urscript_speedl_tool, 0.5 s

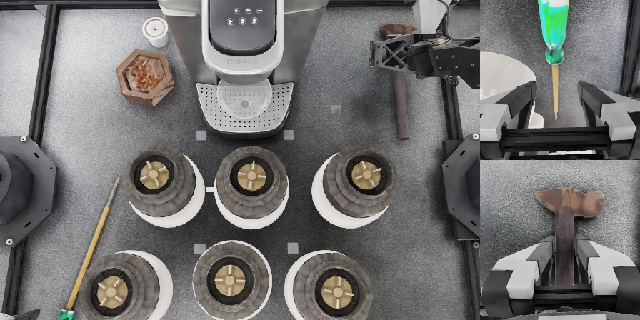R 301 786 451, -3 84 55, 100 1 3, 20. L -325 738 -62, 8 93 36, -97 -1 25, 45. Camera 805, -2 96 27, 100 2 0

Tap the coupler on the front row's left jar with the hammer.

speedl(in_tool([0.000, 0.000, 0.000, -0.01, 0.00, 0.00]), a=5) # right
rq_move(255) # right
speedl(in_tool([-0.010, 0.000, -0.029, 0.00, 0.00, 0.00]), a=5) # left
rq_move(91) # left
